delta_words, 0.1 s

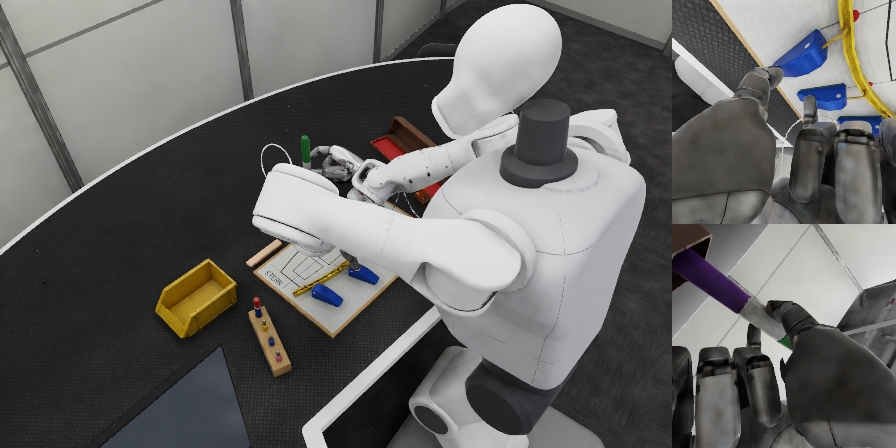R -79 968 1130, -94 35 -3, 3 0 -100, 18, tips -49 -83 194, -48 -110 195, -28 -79 95, -8 -80 88, 11 -87 81. L 63 1037 855, 14 99 -6, 38 0 92, 37, tips -51 76 191, -50 123 192, -26 85 90, -5 87 85, 13 92 75. Camera 1111, 0 73 69, 100 0 0

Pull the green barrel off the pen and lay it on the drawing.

R right 2 up 41 away 2 tipaway 0 close 18t500500500i500500500 L left 4 up 56 away 6 ccw 12 tipright 5 open 3t500500500i500500500
